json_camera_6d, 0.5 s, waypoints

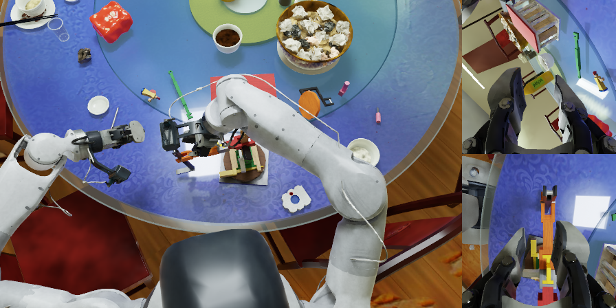R -106 -14 984, -48 41 78, -18 -91 37, 30. L -252 -56 1003, 79 -20 58, -54 24 81, 34. Camera 1139, -1 -36 -93
{"right": {"position": [-0.106, -0.014, 0.984], "rotation": [-0.859, -0.043, -0.510, -0.175, -0.912, 0.371], "gripper": 0.030}, "left": {"position": [-0.252, -0.056, 1.003], "rotation": [0.303, 0.950, -0.078, -0.537, 0.238, 0.809], "gripper": 0.034}}

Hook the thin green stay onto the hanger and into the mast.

{"right": {"position": [0.005, 0.017, 0.914], "rotation": [-0.855, -0.039, -0.516, -0.180, -0.913, 0.366], "gripper": 0.032}, "left": {"position": [-0.208, -0.165, 1.056], "rotation": [0.362, 0.932, 0.038, -0.845, 0.310, 0.436], "gripper": 0.035}}
